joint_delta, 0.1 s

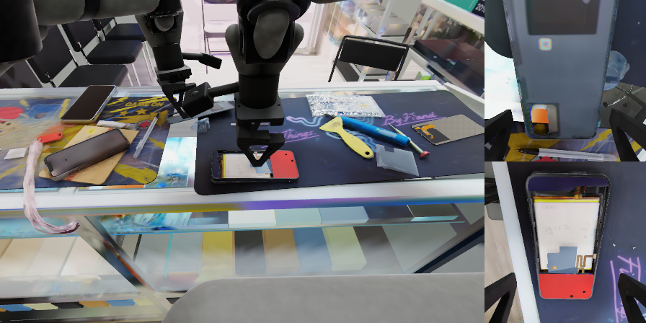R joints -103 26 -78 -112 50 69 -48, 377 33 71, 0 0 -100, 100 4 0, 88. L joints -90 26 -83 -57 24 41 -88, 542 194 33, -25 -10 -96, -89 -37 27, 84. Torso joints 680. Base. Camera 65 62 356, 68 -1 -73, -2 -100 0

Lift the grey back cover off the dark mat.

R500500500500500500500501 L500499500500500500508499 B500500500
